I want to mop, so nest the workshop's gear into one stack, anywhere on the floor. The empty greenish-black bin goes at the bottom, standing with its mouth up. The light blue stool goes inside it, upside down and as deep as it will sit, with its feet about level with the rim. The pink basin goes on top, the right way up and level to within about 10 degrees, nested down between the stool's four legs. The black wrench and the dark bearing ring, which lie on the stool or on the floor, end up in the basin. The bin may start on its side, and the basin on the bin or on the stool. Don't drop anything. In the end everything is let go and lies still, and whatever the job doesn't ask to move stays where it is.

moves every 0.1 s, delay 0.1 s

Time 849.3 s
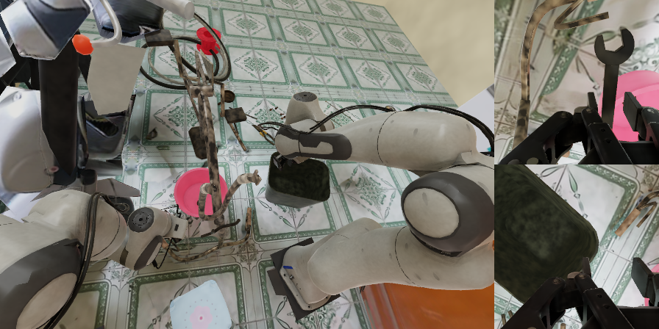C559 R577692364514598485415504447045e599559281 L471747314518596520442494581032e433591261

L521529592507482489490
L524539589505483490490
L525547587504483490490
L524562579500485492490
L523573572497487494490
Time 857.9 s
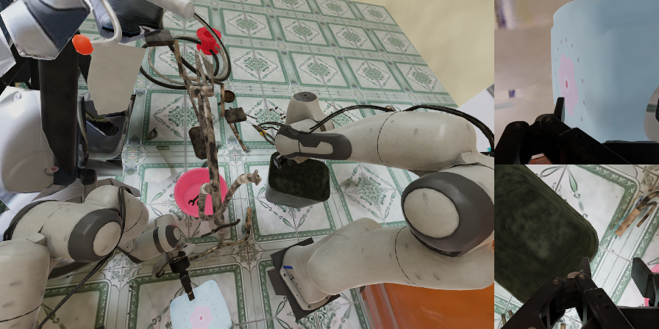C559 R577692364514598485415504447045e599559281 L494769242542536417483593532087e429632279

L506505500
L505505500
L505505500
L505505500
L504504499
L503503499
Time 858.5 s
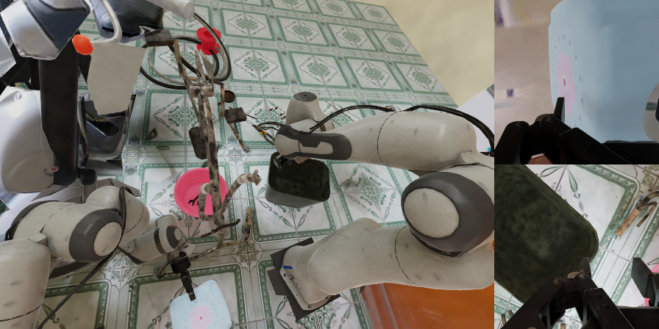C559 R577692364514598485415504447045e599559281 L495770242542537417483593533087e429633279

L501501499
hold
hold
hold
L499499500499500500460
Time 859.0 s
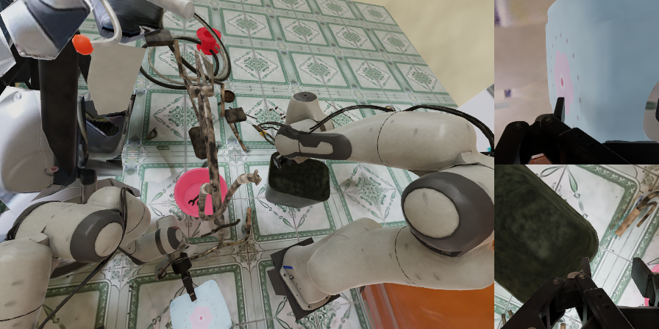C559 R577692364514598485415504447045e599559281 L495771242542538418483593534087e430633279

L499499500499500500460
L499499500499500500460
L499499500499500500460
L499499500499500500460
L499498500499500500460
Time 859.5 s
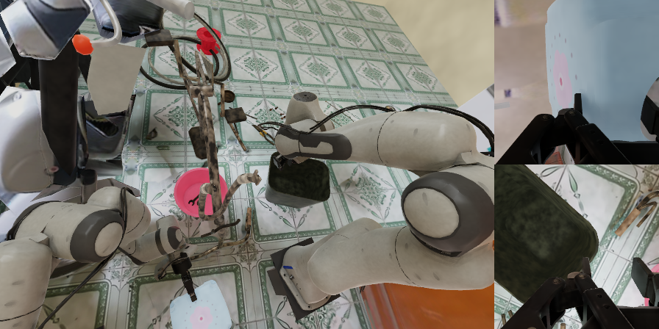C559 R577692364514598485415504447045e599559281 L495771242542538418483593534056e430633279

L499499500499500500460
L499499500499500500460
L498485497502498501460
L496472495504496503490
L492448490509494506490
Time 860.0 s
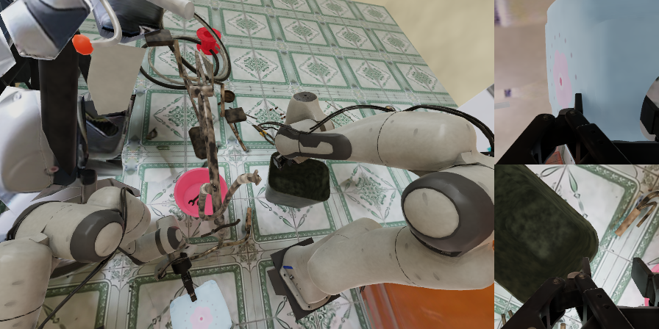C559 R577692364514598485415504447045e599559281 L496770242543538418481592534056e429628278

L488426486513493508490
L480408483518496514490
L471400480522499520460
L468405478527501530460
L468413478532503536460
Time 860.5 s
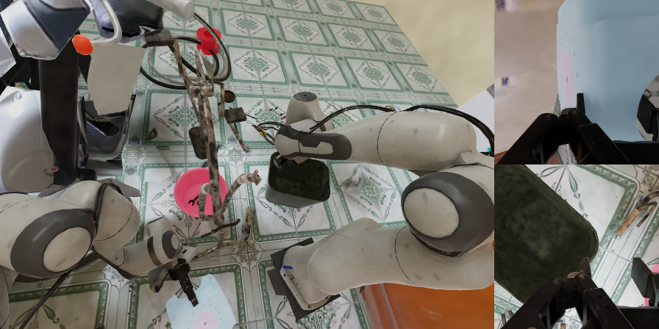C559 R577692364514598485415504447045e599559281 L495747238543556429466583545053e429601266

L482435482538503539460
L498452489542502539490
L519471488541499532490
L532488480536496525490
L543503476531493517490
